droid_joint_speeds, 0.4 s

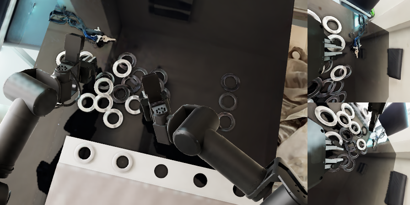R joints -39 -18 68 -92 -69 38 -43, 447 77 43, 57 34 -75, 51 -86 0, 30. L joints -10 34 -11 -100 48 54 19, 516 296 49, 67 -5 -74, -7 -100 0, 13. Camera 185 3 968, 25 6 -97, 22 -98 0

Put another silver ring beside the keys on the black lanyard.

[-0.11, 0.23, 0.04, 0.46, 0.11, -0.08, 0.23, 0.78, 0.00, -0.01, -0.06, 0.10, -0.07, -0.11, -0.06, 1.00]
